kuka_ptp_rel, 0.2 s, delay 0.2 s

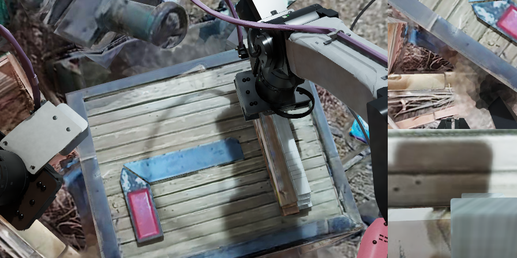R joints 17 116 75 -47 -1 8, 352 -122 21, 3 2 -100, 15 -99 -2, 46. L joints -2 68 62 -70 10 42, 226 192 184, 22 -18 -96, -71 -70 -3, 1. Camera 59 23 799, 32 -3 -95, -10 -100 0

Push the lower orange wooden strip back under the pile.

R: PTP_REL {A1 -0.03, A2 -0.19, A3 -0.21, A4 0.27, A5 -0.08, A6 -0.07}
R: GRIP(40.1)
L: GRIP(0.7)
